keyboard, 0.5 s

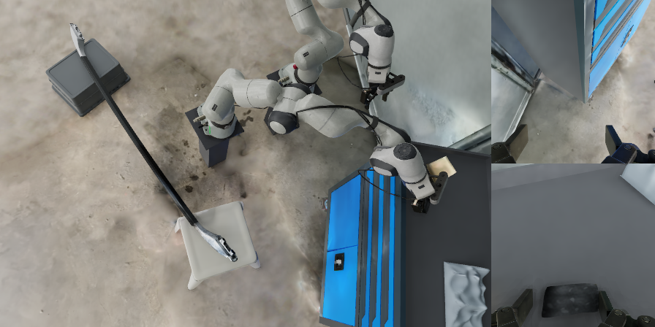R 856 1335 281, 60 72 -35, -51 0 -86, 76. L 708 1363 714, 26 88 -41, -88 4 -47, 88. Camera 2312, 10 95 30, 99 -10 0

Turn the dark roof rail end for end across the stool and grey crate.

R> a1 r1 s1 x1
